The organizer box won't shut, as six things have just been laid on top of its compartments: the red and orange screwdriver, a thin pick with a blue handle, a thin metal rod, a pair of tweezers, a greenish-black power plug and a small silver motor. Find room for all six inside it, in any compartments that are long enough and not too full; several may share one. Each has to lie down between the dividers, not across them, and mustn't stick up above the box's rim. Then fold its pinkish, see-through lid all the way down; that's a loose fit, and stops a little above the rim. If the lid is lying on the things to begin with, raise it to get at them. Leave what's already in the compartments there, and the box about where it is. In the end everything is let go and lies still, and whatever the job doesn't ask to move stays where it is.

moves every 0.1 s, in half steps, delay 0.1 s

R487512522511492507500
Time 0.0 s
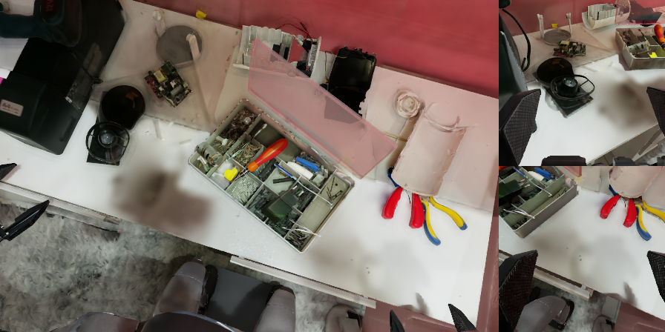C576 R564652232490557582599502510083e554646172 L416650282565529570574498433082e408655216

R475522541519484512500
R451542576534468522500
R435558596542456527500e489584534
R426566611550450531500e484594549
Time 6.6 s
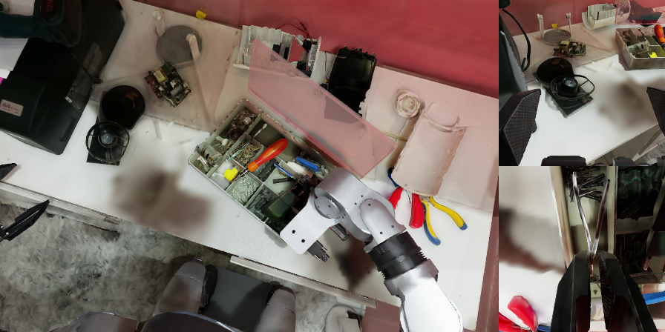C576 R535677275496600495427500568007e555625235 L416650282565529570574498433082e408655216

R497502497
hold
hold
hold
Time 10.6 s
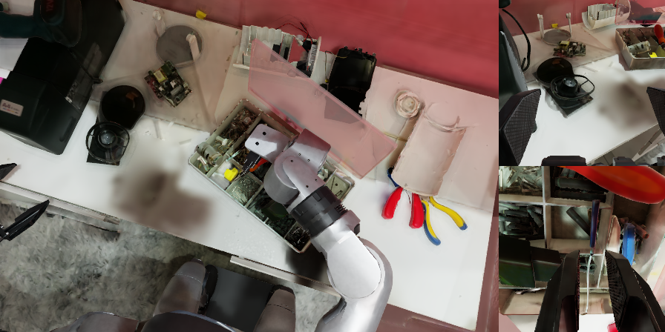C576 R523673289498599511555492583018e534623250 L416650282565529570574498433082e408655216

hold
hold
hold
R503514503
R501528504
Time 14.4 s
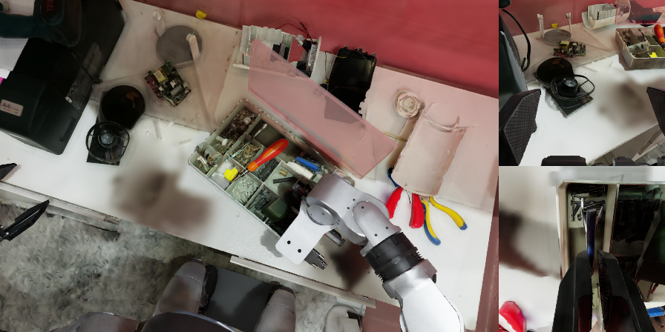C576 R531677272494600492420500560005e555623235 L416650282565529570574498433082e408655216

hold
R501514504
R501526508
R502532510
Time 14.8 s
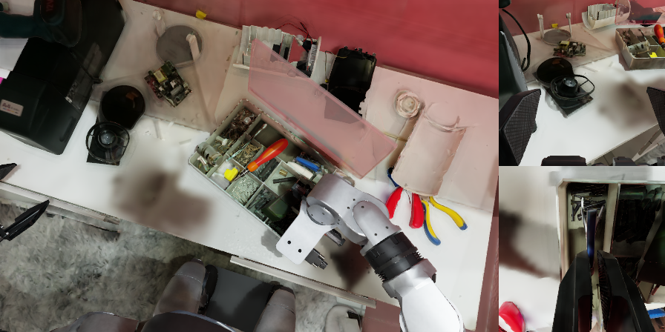C576 R531678272494600492420500560005e555623235 L416650282565529570574498433082e408655216

R503528509
R503520508
R502514506
R501508502500500500514
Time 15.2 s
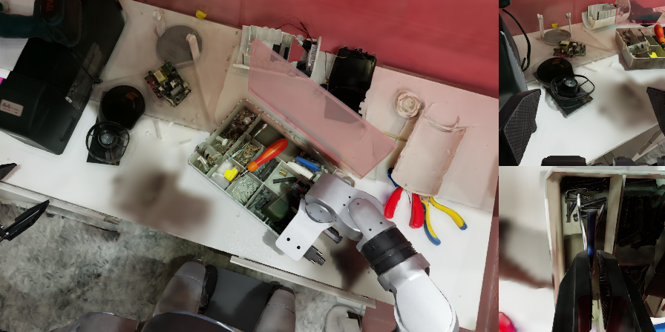C576 R531683274494600492420500560005e554626237 L416650282565529570574498433082e408655216

R500504500500500500505
hold
hold
hold
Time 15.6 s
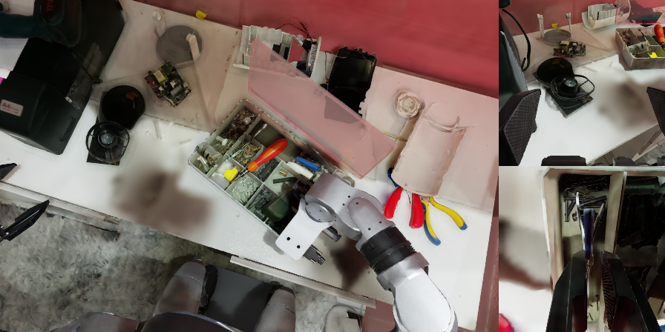C576 R531683274494600492420500560010e554626237 L416650282565529570574498433082e408655216

hold
hold
R500476500
R500450500
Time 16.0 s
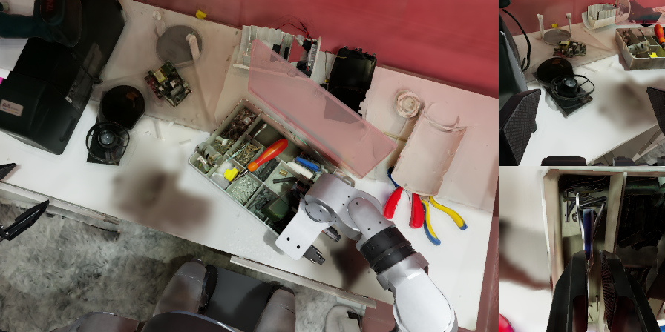C576 R531683274494600492420500560009e554625237 L416650282565529570574498433082e408655216

R478430521508504493508
R455424540517510487508
R428442565526520478518
R415460581532526471514e400460554
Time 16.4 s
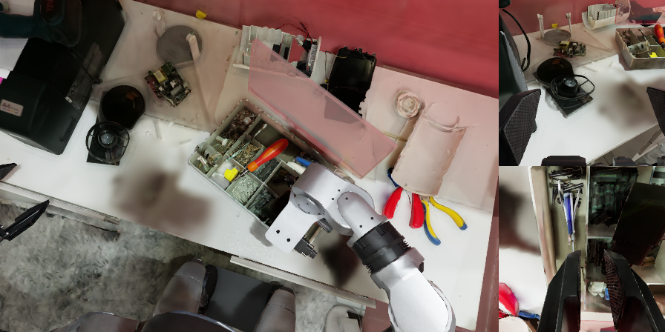C576 R527672279502600499421502561019e549620240 L416650282565529570574498433082e408655216

R418480584534528470513e386474555
R437490583535532472507
R454498566528528479500
R465494560525524482500
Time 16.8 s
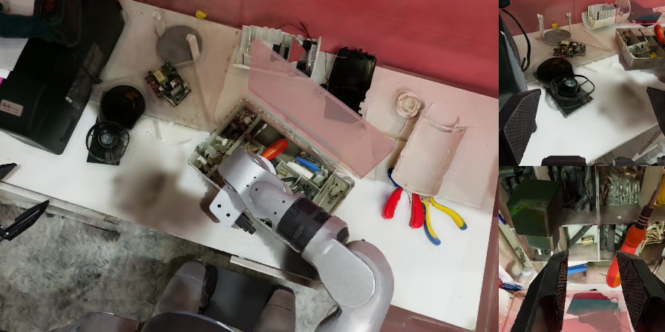C576 R510669290520597515428504570035e530617248 L416650282565529570574498433082e408655216

R483490547520518486500
R492490535515514490500
R502488523511510494500
R507488514507506495500
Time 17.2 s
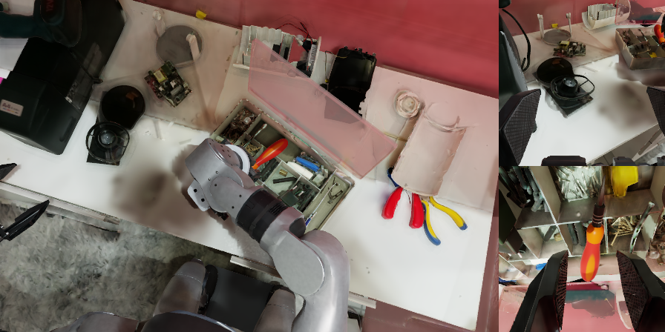C576 R504670296528593522434502575035e519620251 L416650282565529570574498433082e408655216

R510490509505504496500
R509492507
R507492508
R507490508
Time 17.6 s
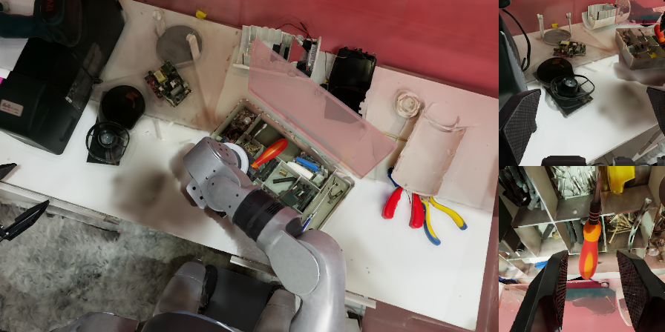C576 R504669297529593522435502576035e518620251 L416650282565529570574498433082e408655216

R507492506
R503496503
hold
hold
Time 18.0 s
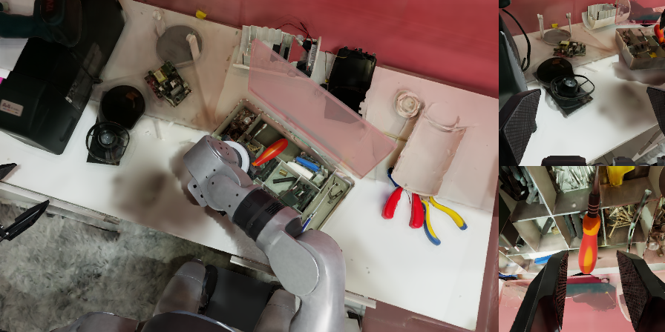C576 R505668297530592523436502577035e518620251 L416650282565529570574498433082e408655216

hold
hold
R508518505
R515536512501502502500
R520548514501502502496
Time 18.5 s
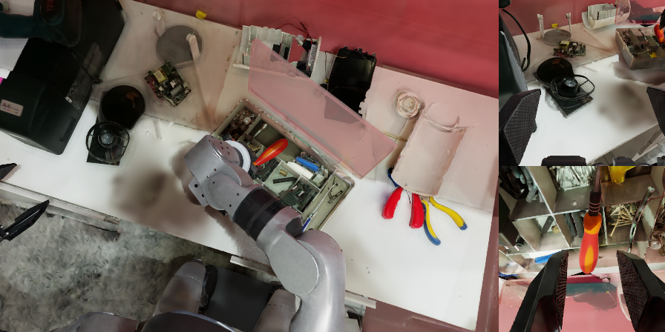C576 R506670298531592523436502577035e518621251 L416650282565529570574498433082e408655216

R519548516500502500500
R513536512
R510526509
R506514504500500500493
